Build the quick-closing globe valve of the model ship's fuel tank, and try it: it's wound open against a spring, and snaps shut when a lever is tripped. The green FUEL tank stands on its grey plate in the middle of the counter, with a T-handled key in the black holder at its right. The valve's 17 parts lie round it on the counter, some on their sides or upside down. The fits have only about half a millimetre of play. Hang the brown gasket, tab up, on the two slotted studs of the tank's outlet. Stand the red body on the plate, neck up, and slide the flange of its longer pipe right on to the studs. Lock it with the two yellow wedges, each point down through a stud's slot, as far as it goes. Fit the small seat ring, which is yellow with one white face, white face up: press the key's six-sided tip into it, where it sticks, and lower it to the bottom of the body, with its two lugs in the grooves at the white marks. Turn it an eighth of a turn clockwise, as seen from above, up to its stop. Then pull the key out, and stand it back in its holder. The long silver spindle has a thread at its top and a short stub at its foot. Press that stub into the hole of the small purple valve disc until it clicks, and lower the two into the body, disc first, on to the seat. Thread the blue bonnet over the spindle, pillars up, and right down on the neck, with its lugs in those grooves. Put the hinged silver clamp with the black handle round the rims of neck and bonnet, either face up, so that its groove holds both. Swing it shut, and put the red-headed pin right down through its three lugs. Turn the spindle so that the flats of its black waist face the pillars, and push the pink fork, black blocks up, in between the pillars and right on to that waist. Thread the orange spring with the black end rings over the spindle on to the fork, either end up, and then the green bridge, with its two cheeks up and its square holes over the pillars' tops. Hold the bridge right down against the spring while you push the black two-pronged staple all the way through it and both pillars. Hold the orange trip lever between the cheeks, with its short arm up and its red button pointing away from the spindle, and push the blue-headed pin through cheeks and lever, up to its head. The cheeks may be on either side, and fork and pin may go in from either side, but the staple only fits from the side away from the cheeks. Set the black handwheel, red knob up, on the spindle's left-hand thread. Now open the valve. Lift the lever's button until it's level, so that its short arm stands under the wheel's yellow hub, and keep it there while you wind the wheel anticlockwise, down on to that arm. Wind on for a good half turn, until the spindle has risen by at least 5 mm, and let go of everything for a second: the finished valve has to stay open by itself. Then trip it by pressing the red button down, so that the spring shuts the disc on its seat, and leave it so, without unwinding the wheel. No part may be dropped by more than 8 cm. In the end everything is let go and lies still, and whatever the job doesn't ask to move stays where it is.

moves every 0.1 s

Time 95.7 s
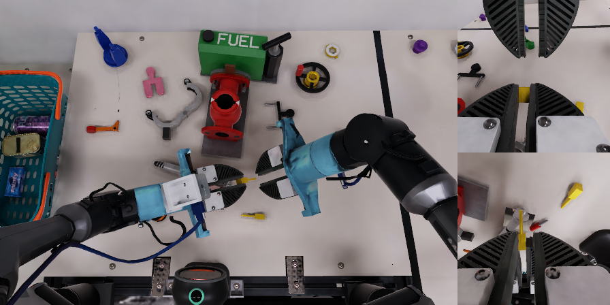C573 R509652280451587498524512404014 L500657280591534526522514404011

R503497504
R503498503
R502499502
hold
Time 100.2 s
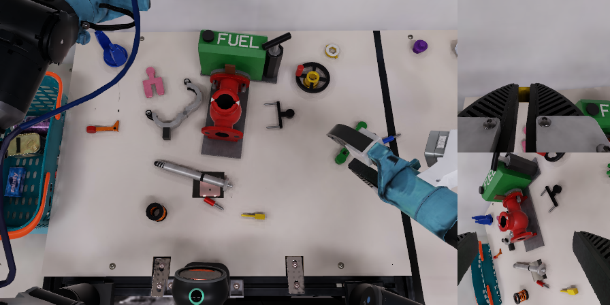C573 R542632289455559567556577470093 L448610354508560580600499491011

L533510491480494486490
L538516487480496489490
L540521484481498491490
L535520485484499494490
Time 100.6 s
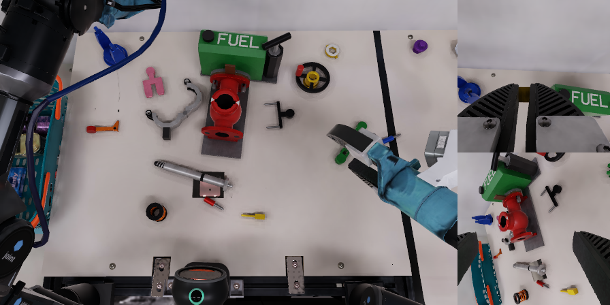C573 R542632289455559567556577470093 L460614351512574567599486497011

L533524486487501497490
L531528487490502500490
L532531487491503502490
L531535488492503504490
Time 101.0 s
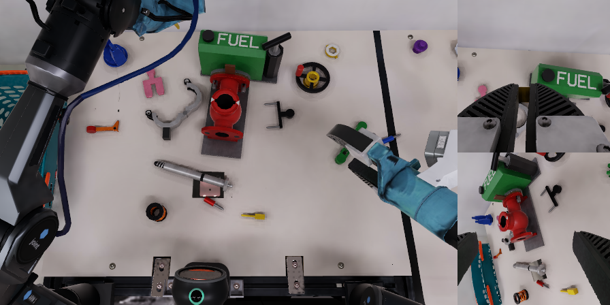C573 R542632289455559567556577470093 L470622347514581557599485496011

L529537488494504506490
L525537490495504507490
L523538490496505508490
L523538491497505508490
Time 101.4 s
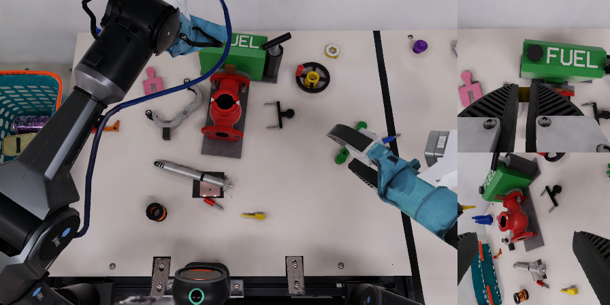C573 R542632289455559567556577470093 L479634342512586550599492491011

L521535492499505507490
L518531494500504506490
L513526496500503505490
L510521498501502504490
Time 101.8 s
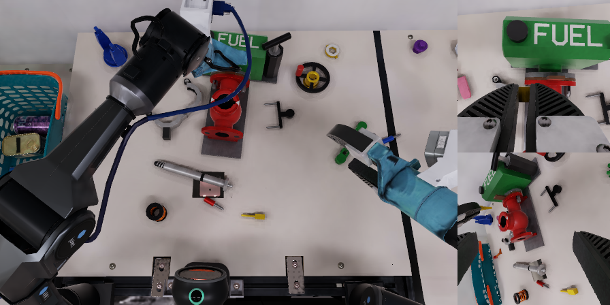C573 R542632289455559567556577470093 L484644339509588547599497487011

L507515499501502503490
L505513501
L504512502
L503512502
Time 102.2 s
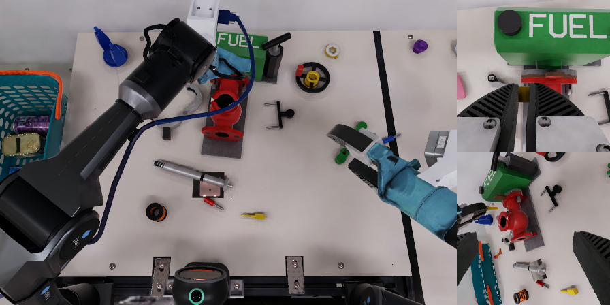C573 R542632289455559567556577470093 L485648338508588547599499486011

L503510502
L502509503
L502509503
L501510503
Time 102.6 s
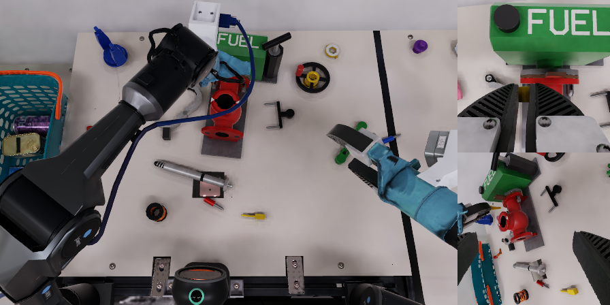C573 R542632289455559567556577470093 L485651339508588547599499486011

L501509503
L500506503
L500503503
L500502503
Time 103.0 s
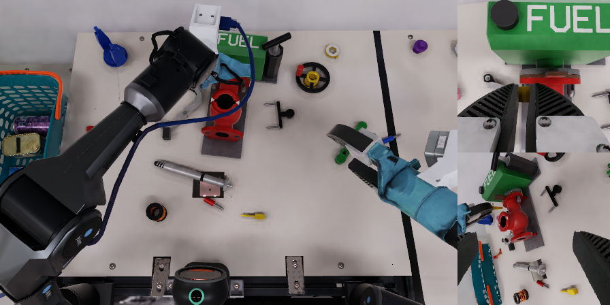C573 R542632289455559567556577470093 L485652339508588547599499485011

L500502502
L500502502
L500502502
hold
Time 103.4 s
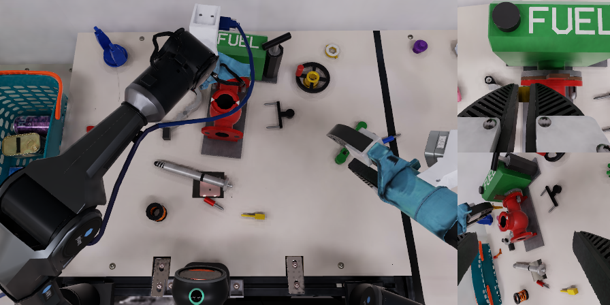C573 R542632289455559567556577470093 L485652339507588548599500486011

hold
hold
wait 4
L501503499
L503505499
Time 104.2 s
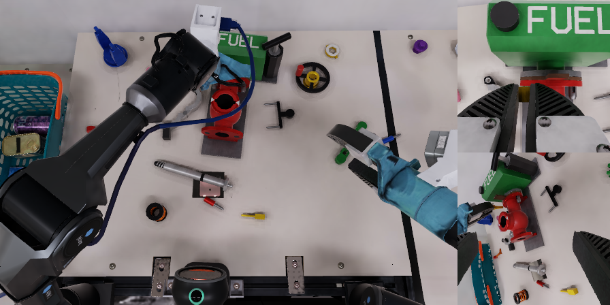C573 R542632289455559567556577470093 L485653339507588548599500485011

L503507499501500500490
L503506499
L501503500
hold
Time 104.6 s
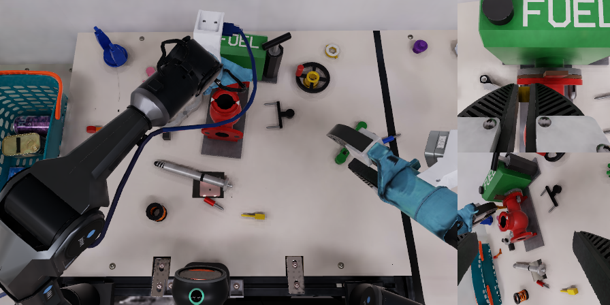C573 R542632289455559567556577470093 L486655339507587548599500485011

hold
hold
hold
hold
L499498501
L499498502
L499498502
L499498502
L499498502
L499498502
L499498501
hold
hold
hold
L499500500
L498501500
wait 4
L500502498
L500503498501501500490
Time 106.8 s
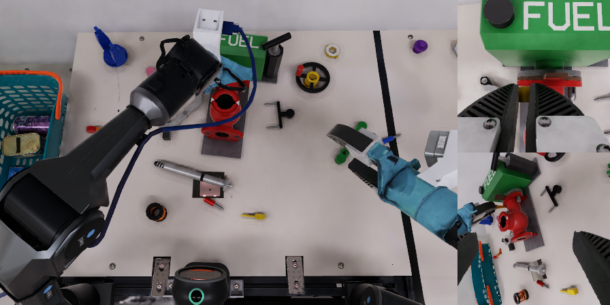C573 R542632289455559567556577470093 L486655339507587549599500485011

L500505498
L501503500
L500501501
L500501502
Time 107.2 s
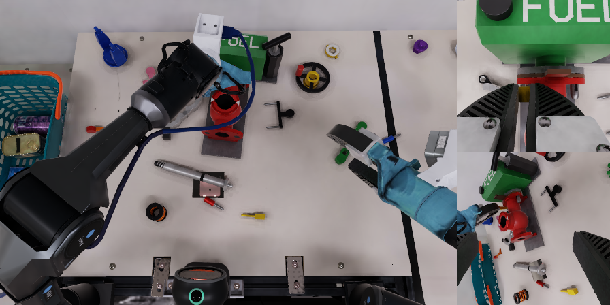C573 R542632289455559567556577470093 L486657339507587548599500484011

hold
hold
hold
hold
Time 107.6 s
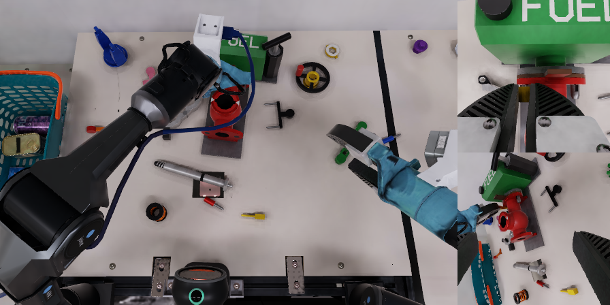C573 R542632289455559567556577470093 L486657339508587549599500484011

hold
hold
L500498500
hold
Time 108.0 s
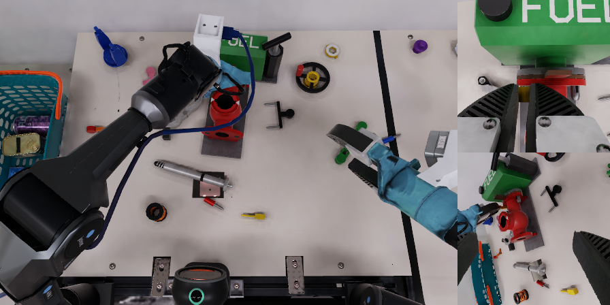C573 R542632289455559567556577470093 L486658339508587549599500484011

hold
hold
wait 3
L500504500
L500507501
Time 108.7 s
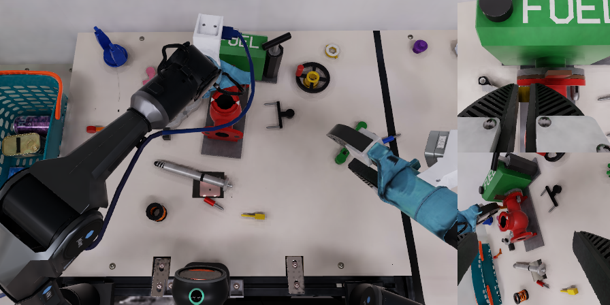C573 R542632289455559567556577470093 L486657339508587549599500484011

L500509501
L500510501
L501510501
L501511501
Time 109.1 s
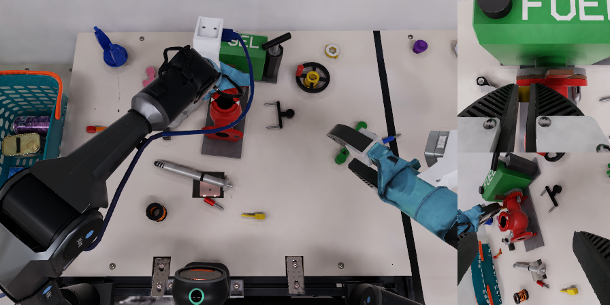C573 R542632289455559567556577470093 L486659339508586550599500484011

L501513501
L501514501500500500490
L501512500
L501510500
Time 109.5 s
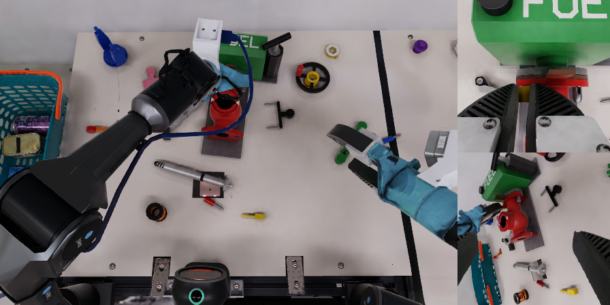C573 R542632289455559567556577470093 L486660339509586551599499485011

L501510501
L501510501
L501510501
L501509501
L501509501
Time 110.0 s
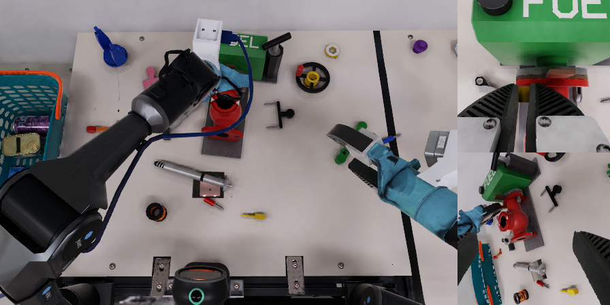C573 R542632289455559567556577470093 L486660339508586551599499485011

L501508501
L501508501
L501508500
L501508500
L501508500
L501508500
L501508500
L501508500
L501508500
L501509501
L501511501
L501510501
L501510501
L501510500
L501511500
L501510500
L501511500
L501511500
L501511500
L501510500
L501510500
L501511500
L501511500
L501510500
L501500499500500500490
L500490498
L500491498
L499492499
L499493499
L499493499
L499492499
L499493499
L499493499
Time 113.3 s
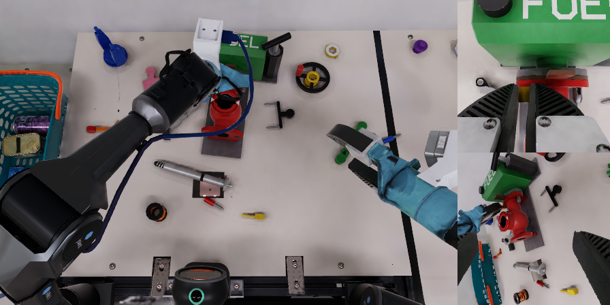C573 R542632289455559567556577470093 L486659339508585551599500485011

L500494499
L500495499
L500496499
L499497499
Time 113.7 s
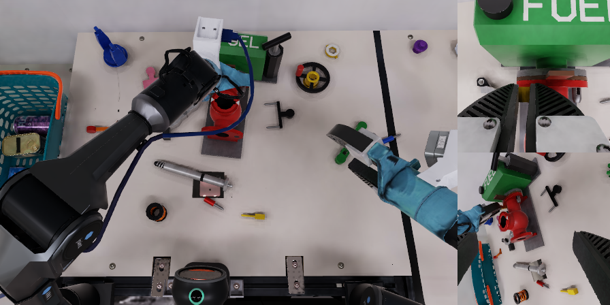C573 R542632289455559567556577470093 L486659339508586551599500485011

L499497499
L499497499
L499498499
hold
hold
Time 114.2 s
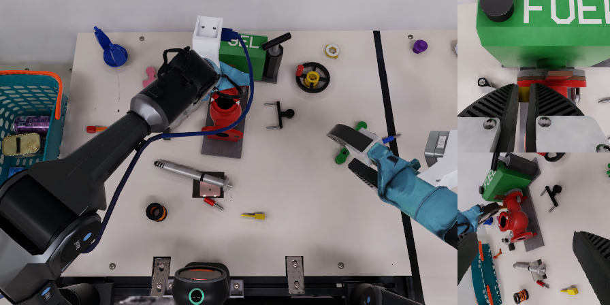C573 R542632289455559567556577470093 L486658339508585552599500485011

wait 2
L501503499503500500490
L501504499505501500490
L500507500504500500490
L499509503
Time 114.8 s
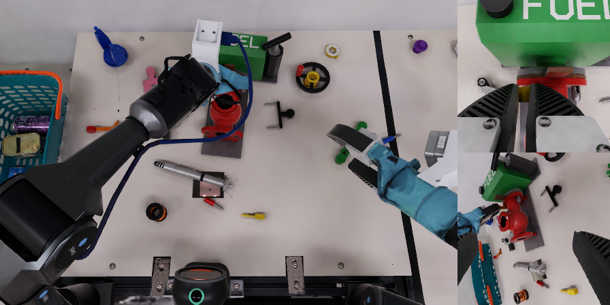C573 R542632289455559567556577470093 L486658339509584554599500484011

L499510503
L500512503
L500513503
L500515503
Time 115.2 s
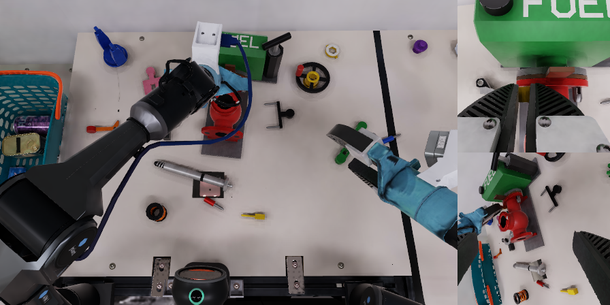C573 R542632289455559567556577470093 L486660339509583555599500484011

L500514503
L501512502
L501512502
L501512502
L501512502
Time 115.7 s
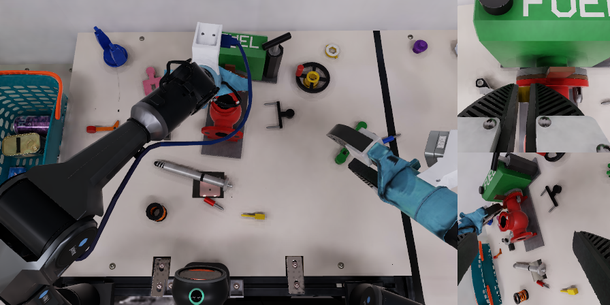C573 R542632289455559567556577470093 L486660339509583555599500484011

L501512502
L501512502
L501511502
L501511502
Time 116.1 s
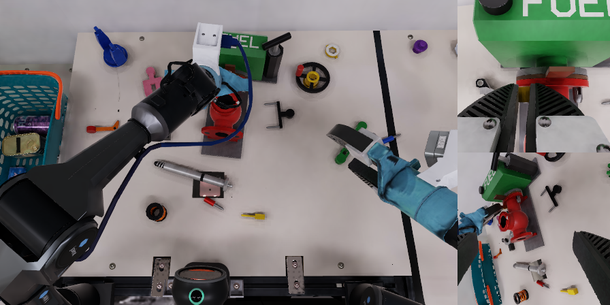C573 R542632289455559567556577470093 L486660339509583555599500484011

L501511502
L501511502
L501511502
L501511502
L501511502
L501511502
L501511502
L501505501499500500524
L501499501499500500524
L501499501499500500519
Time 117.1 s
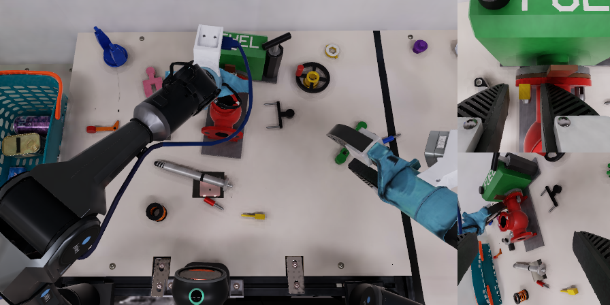C573 R542632289455559567556577470093 L486661339508583555599501484032

L501495501
L501494500
L500495499
L500495499
L500495499
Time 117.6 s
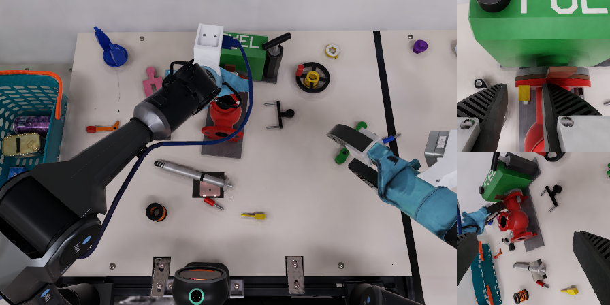C573 R542632289455559567556577470093 L486661339508583555599501484034

L500496500
L500497500
L500497500
L500498500
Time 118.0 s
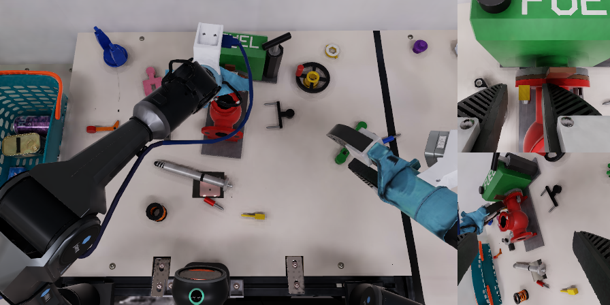C573 R542632289455559567556577470093 L486661339508584554599500485034

hold
hold
L500494497
L500490493
L500488490
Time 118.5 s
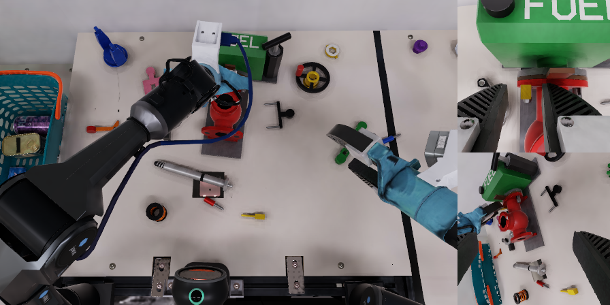C573 R542632289455559567556577470093 L485658339508583555599500485034

L499489489
L500496490
L501501492
L501505494
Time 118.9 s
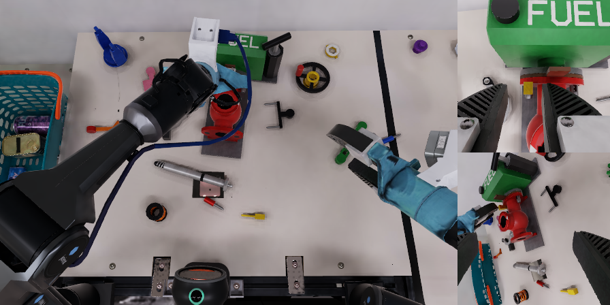C573 R542632289455559567556577470093 L485655338509583556599500485034

L501505495
L501505495
L502505496
L502504496
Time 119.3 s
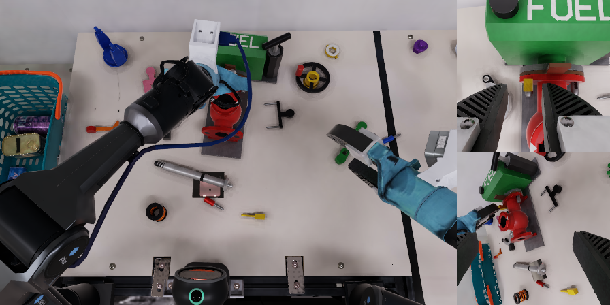C573 R542632289455559567556577470093 L485655337508583555599500485034

L501502498
hold
hold
hold
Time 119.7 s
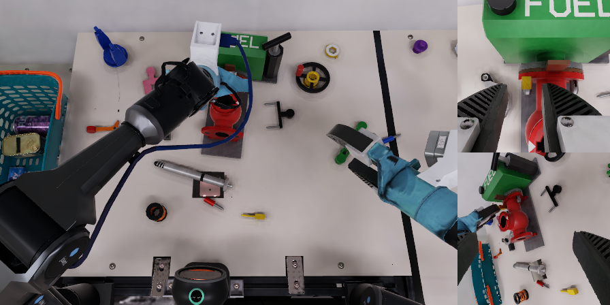C573 R542632289455559567556577470093 L485656336508583555599500485034

L500496497500500500518
L499492494499501500518
L500489490499502501510
L501488488
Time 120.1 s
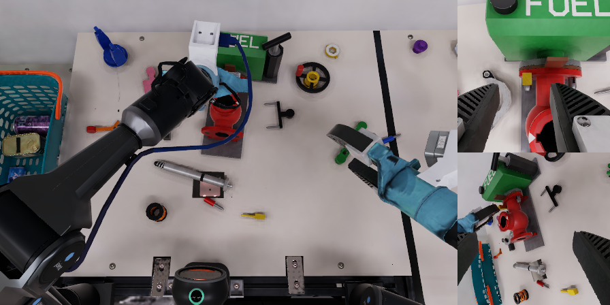C573 R542632289455559567556577470093 L485653334508584554599500484051

L502489487500504502500
L502491486499505502500
L502492486499506502500
L502493485499507502500
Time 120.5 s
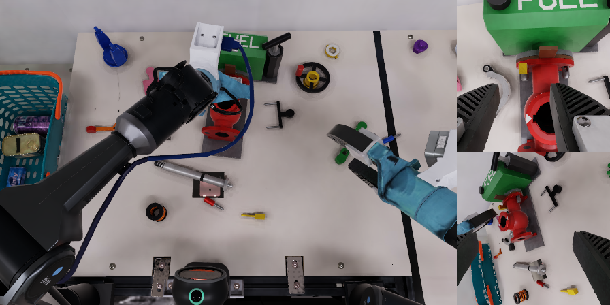C573 R542632289455559567556577470093 L486650330510584553598501480051

L503492482499508503500
L504491479499510504500
L506489471498514505500
L506487464498518506500
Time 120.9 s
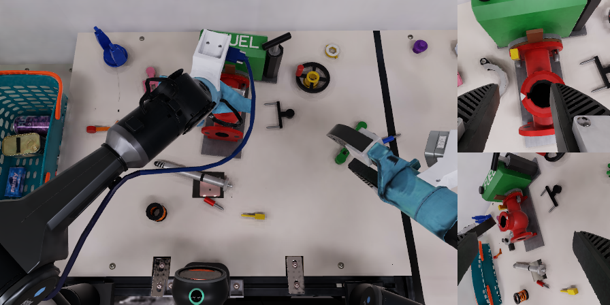C573 R542632289455559567556577470093 L487647323513585551595505468051

L505490470498515504500
L505490468499516505500
L505491465499518505500
L503493471499515505500
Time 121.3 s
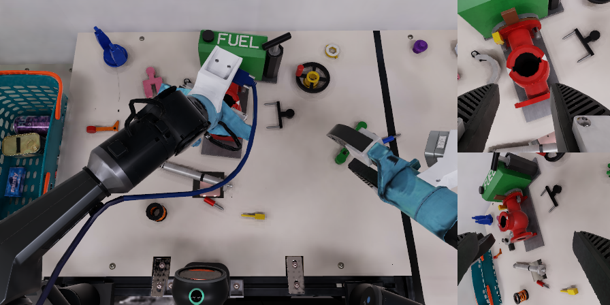C573 R542632289455559567556577470093 L489643312517587547587509451051

L505495469498517505500
L506497465498519506500
L507501461497523507500
L509504460496524508500
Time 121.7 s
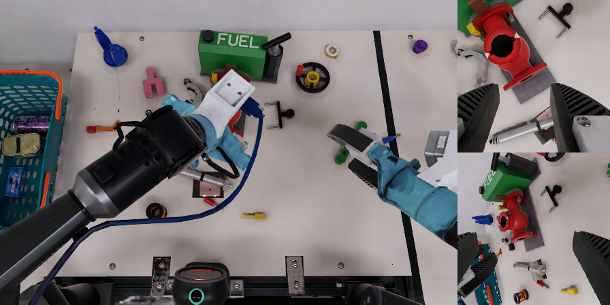C573 R542632289455559567556577470093 L491642301521589540574512433051

L510509463495524508500
L511513464495524508500
L512517466495524508500
L514519467495524509500
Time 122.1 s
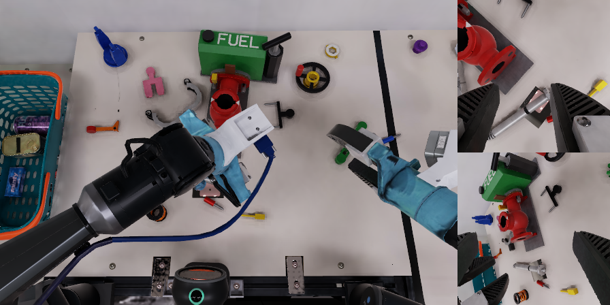C573 R542632289455559567556577470093 L494645290523593530555513418051

L515522469494523509500
L515527470493523510500
L515529471492523509500
L516528471492523509500
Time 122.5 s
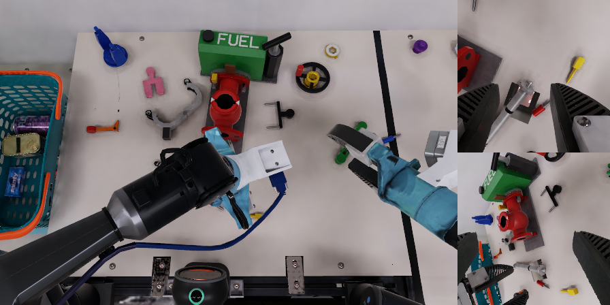C573 R542632289455559567556577470093 L499653279519597516528510405051

L512519481495516505500
L511516482495514504500
L510515483495513504500
L510517482495514505500
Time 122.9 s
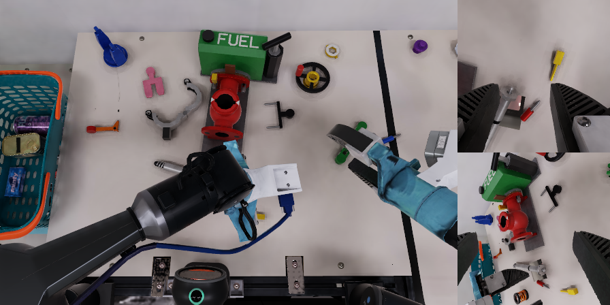C573 R542632289455559567556577470093 L502658273516598508512506401051

L507512487496510503500
L506510489497509503500
L505509490497508502500
L505509490497508502500
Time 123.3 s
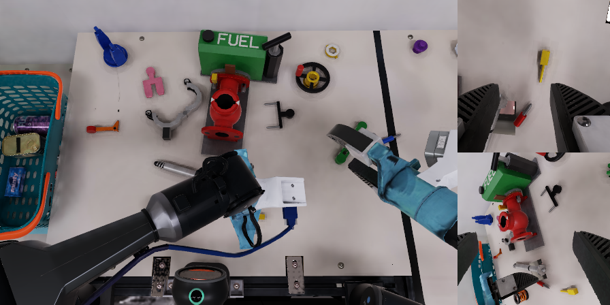C573 R542632289455559567556577470093 L503661269514599504502503400051

L505509491497507502500
L504508491497506502500
L505508492497506502500
L505507492497506502500
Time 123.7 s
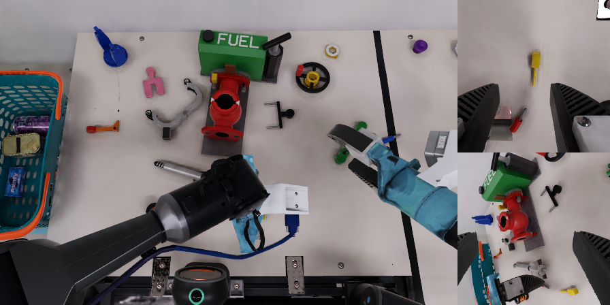C573 R542632289455559567556577470093 L504663267513599501496501400051

L504507493497506502500
L503505495498504501500
L503503497
L502502498
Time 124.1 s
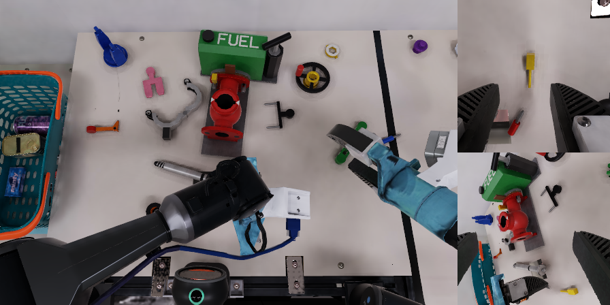C573 R542632289455559567556577470093 L505664266512599499493500400051

L502503499
L502502499
L502502499
L502502499
hold
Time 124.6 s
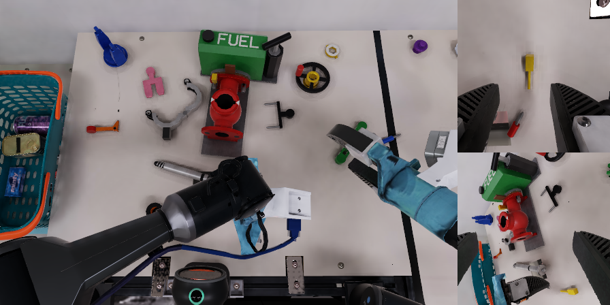C573 R542632289455559567556577470093 L505665266512599498492499400051

hold
hold
hold
hold
L499511499500501502478
